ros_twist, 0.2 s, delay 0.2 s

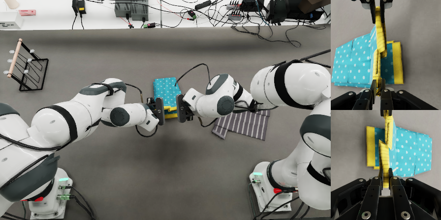R 340 -110 116, 37 34 -87, 91 8 41, 12. L 336 18 101, 42 -36 -83, -90 -8 -42, 12. Camera -66 -7 1043, 39 -2 -92, -3 -100 1

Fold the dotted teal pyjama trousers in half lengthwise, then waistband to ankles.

right_twist: {linear: {x: -0.022, y: -0.005, z: -0.022}, angular: {x: -0.02, y: -0.04, z: 0.00}}
right_gripper: {position: 0.000}
left_twist: {linear: {x: -0.021, y: -0.002, z: -0.018}, angular: {x: 0.01, y: -0.03, z: -0.01}}
left_gripper: {position: 0.000}
